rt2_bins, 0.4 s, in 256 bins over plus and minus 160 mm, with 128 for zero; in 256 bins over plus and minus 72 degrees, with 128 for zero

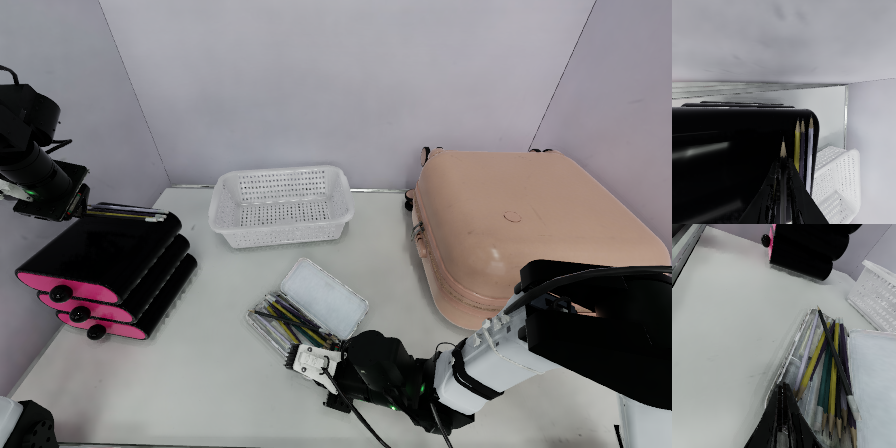R 171 52 26, 37 80 -48, 92 -24 31, 0. L 361 491 223, 39 23 -89, 92 -9 38, 5. Camera -88 6 601, 75 0 -66, 2 -100 2

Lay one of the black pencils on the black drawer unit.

0 128 127 127 126 129 129 255 128 130 127 128 128 128 255
